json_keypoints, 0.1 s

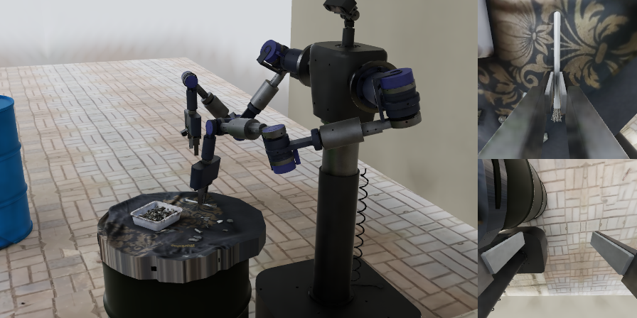R 415 -480 124, -1 0 -100, -3 -100 0, 90. L 487 -110 41, 11 -12 -99, -74 -67 0, 8. Camera 974 1681 889, -32 -88 -34, -94 34 0
{"right": {"points": [415.4, -480.5, 244.2, 416.3, -425.5, 124.2, 412.9, -535.0, 124.1]}, "left": {"points": [473.3, -95.9, 159.2, 476.4, -119.7, 40.8, 497.2, -100.9, 40.9]}}

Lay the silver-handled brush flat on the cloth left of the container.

{"right": {"points": [415.4, -480.4, 244.1, 416.3, -425.4, 124.2, 412.9, -534.9, 124.0]}, "left": {"points": [474.0, -95.2, 167.5, 480.2, -116.6, 49.1, 495.0, -103.1, 49.1]}}
